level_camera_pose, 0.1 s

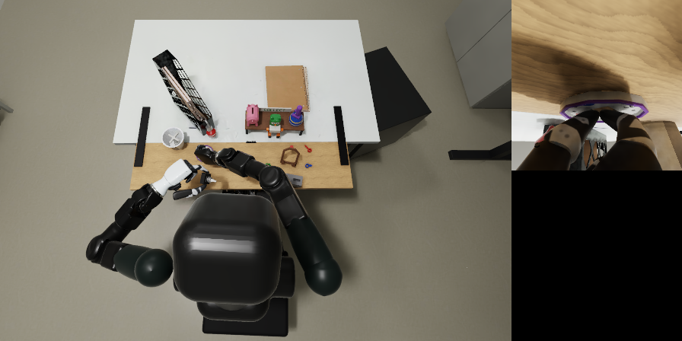R -215 1117 467, -33 71 62, -89 -1 -46, 0, tips 4 65 208, 12 82 200, -3 55 138, -25 64 135, -47 75 136. L -165 890 274, 96 27 -8, 19 -42 89, 37, tips 7 46 189, 16 136 185, 25 88 133, 47 96 126, 69 107 120. Camera 1120, 1 95 32, 100 -1 0
R446779367467571562411499454000t500500500i500500500m500500500r500500500l500500500 L459722319596527492519458589037t500500500i500500500m500500500r500500500l500500500

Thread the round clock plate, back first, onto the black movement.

R446780367467570563412500453000 L459723319596527492519458589000
